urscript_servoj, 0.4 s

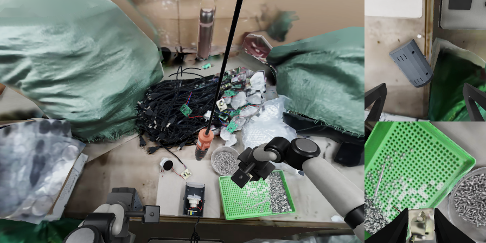R joints -59 39 -67 -66 -10 -28 -79, 447 -206 95, -28 7 -96, 70 70 -15, 29. L joints -55 73 -74 -141 -6 58 -58, 309 184 153, 1 1 -100, -100 -2 -1, 89. Camera 296 8 788, 46 3 -89, 3 -100 -2
servoj([-1.0299, 0.6844, -1.1651, -1.1560, -0.1709, -0.4940, -1.3833]) # right
rq_move(172) # right
servoj([-0.9632, 1.2671, -1.2967, -2.4551, -0.0993, 1.0204, -1.0074]) # left
rq_move(3) # left

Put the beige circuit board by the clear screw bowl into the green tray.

servoj([-1.0429, 0.7563, -1.2415, -1.2645, -0.2126, -0.5090, -1.3178]) # right
rq_move(189) # right
